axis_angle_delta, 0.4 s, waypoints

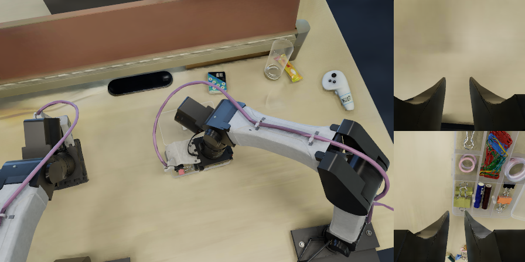R 244 -51 59, -6 16 -99, 99 17 -3, 19. L 241 303 109, 39 5 -92, 11 -99 0, 30. Camera 3 43 868, 38 -6 -92, -16 -99 0

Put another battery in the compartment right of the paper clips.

right position: 0.8 -16.9 0.7; rotation: -0.28 -0.15 0.95 16.2; gripper: 1.9
left position: 0.0 0.0 0.0; rotation: 0.26 0.96 -0.10 0.1; gripper: 3.0
